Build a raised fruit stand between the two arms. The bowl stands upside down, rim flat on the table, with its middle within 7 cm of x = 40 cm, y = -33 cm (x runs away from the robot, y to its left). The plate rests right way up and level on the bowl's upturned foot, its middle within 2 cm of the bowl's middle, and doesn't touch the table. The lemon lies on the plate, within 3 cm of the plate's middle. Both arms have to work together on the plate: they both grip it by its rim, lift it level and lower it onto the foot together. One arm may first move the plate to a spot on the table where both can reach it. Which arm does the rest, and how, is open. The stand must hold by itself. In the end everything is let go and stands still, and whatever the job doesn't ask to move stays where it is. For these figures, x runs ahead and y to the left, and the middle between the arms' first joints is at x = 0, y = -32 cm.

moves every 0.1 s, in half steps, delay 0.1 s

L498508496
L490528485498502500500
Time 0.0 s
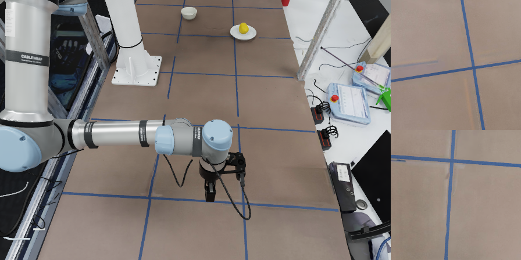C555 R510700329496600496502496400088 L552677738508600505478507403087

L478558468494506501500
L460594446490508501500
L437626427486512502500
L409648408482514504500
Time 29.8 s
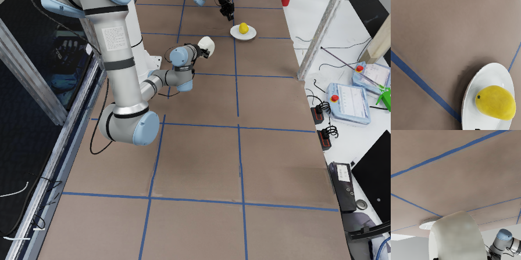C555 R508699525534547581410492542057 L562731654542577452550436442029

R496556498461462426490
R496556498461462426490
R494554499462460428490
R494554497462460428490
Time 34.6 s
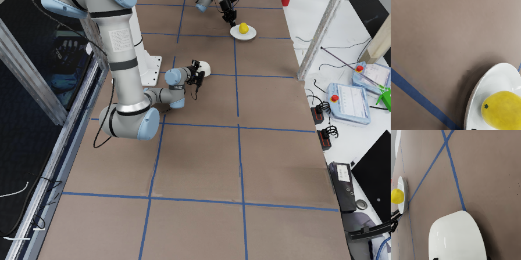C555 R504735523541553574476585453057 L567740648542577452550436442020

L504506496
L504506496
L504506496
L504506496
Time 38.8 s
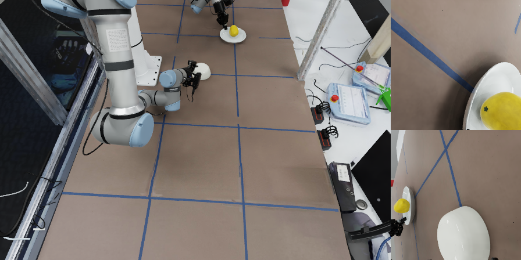C555 R499729513541553574475585453072 L552741639533577445540436434004

R495470491498500500460 L461498476498512498496
R497466494498500500460 L459496475500512498496
R500464498 L457496473500514498496
R502462498500500500463 L455496473500514500496
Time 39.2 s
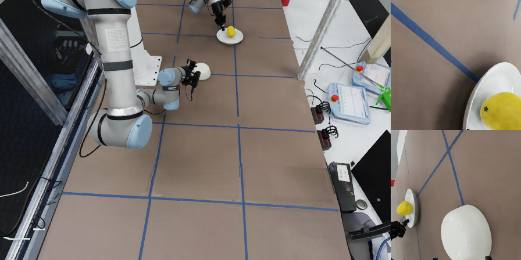C555 R498726512541553574475585453052 L547741636530577443536436433004

R502460498500502500477 L455498473500514500496
R502460498500502500489 L455498473500514500496
R502468498500502500489 L463498478500512500496
R502468498 L463498478500512500496
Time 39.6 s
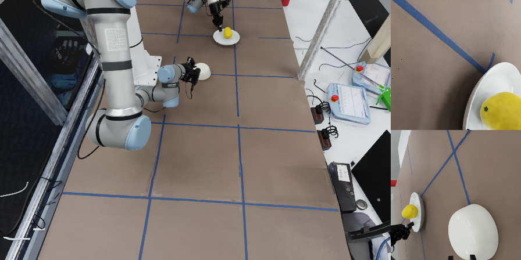C555 R498721512541553574475585453022 L542741634527577442533436431004

R502468498 L461498476500512500496
R502464500 L459498475498512500496
R502462500 L457498473498512500496
R502460500 L455498473498512500496
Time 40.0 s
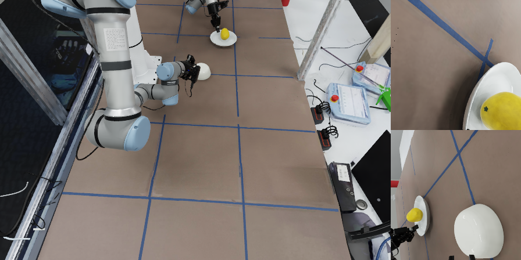C555 R498717512542553574475585453021 L538741631524577441529436429004

R502460498 L454496471498514498496
R502460498 L454496471500514498496
R502468498 L463496476500512498496
R502478498 L463496476500512500496
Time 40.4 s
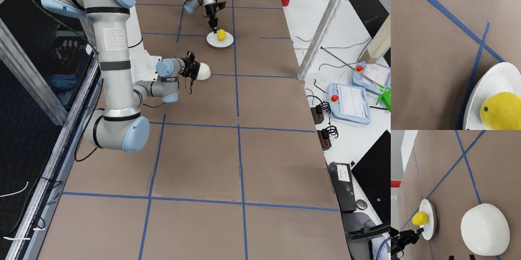C555 R498712512542553574475585453021 L533741628521577439526436428004

R502486500 L461498476500512500496
R502494500 L459498475500512500496
L457498473500514500496
L457498473500514500496
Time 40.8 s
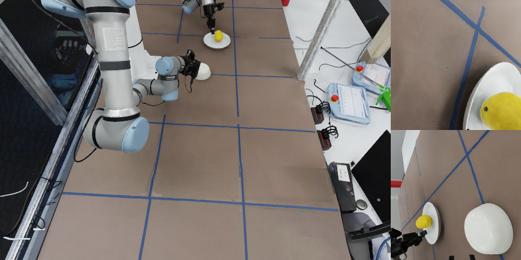C555 R498710512542553574475585453021 L528741625518577439522436426004

L454498471498514500496
L457498473498514500496
L461498476498512500496
L465498478500510500496
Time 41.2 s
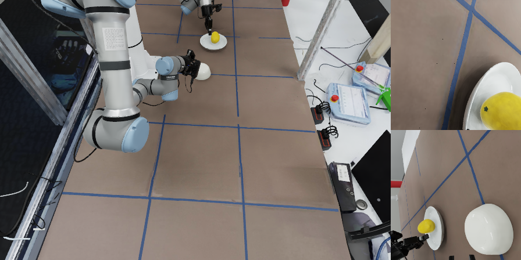C555 R498710512542553574475585453021 L523741623515577438518436425004

L467498478500510498496
L467498480500510498496
L469500479500508498496
L472500481500508500496
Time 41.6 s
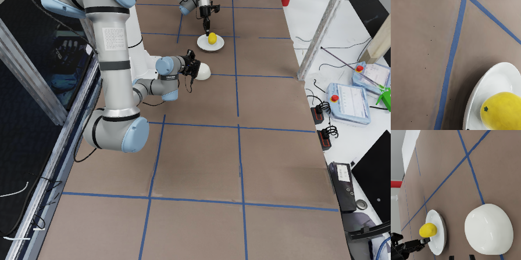C555 R498710512542553574475585453021 L519741621512577437515436425004

L474500483498508500496
L478500484498508500496
L478500484498506500496
L480498484498506500496
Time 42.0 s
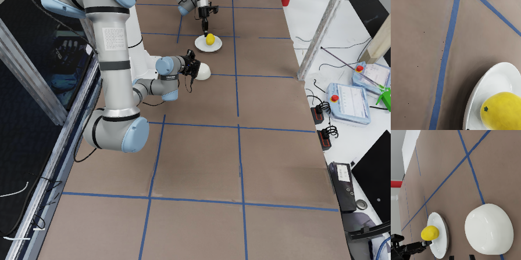C555 R498710512542553574475585453021 L516741619510577437513436424004

L482498486
L484498488500506500496
L485498490
L487498489
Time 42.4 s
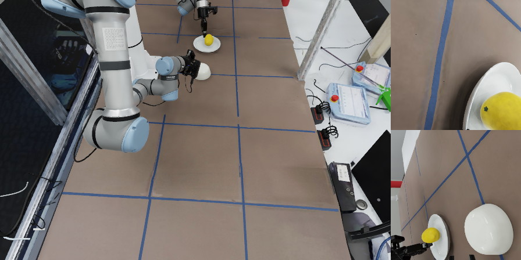C555 R498710512542553574475585453021 L514741618509577436511436424004

L487498489
L489498491500504498496
L489498493
L491498493
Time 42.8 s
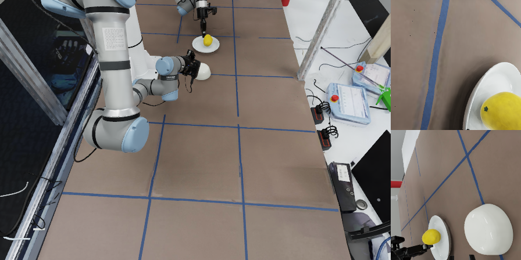C555 R498710512542553574475585453021 L513741617508577436510436424004

L491498493
L491498493
L491498493498502500496
L491500493
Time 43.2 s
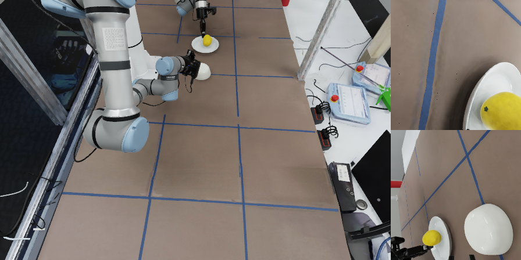C555 R498710512542553574475585453021 L512741616508577436509436424004

L491500493
L493500495
L496502496
L498504496
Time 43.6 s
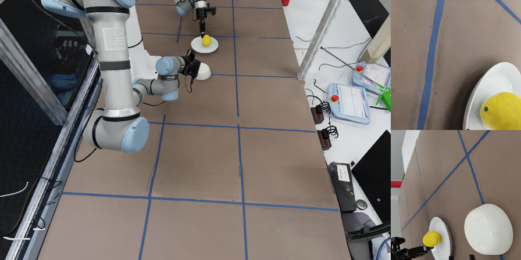C555 R498710512542553574475585453021 L511742616507576436509436424004

L498504496
L498504496500502500517
L498502496500502500517
L498500496500502500517
